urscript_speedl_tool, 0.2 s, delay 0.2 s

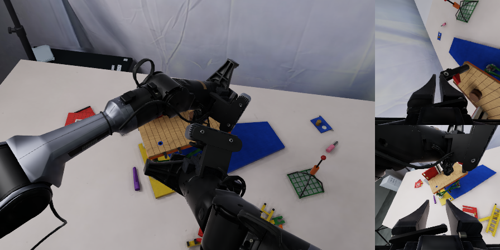R -5 458 267, -24 61 75, 92 40 -3, 37. L 97 483 456, 61 58 54, -45 81 -37, 8. Camera 734, 0 79 61, 100 0 0

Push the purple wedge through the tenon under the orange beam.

speedl(in_tool([-0.074, -0.054, 0.110, -0.05, -0.07, -0.29]), a=5) # right
rq_move(157) # right
speedl(in_tool([0.002, -0.002, -0.001, 0.00, 0.00, 0.00]), a=5) # left
rq_move(237) # left
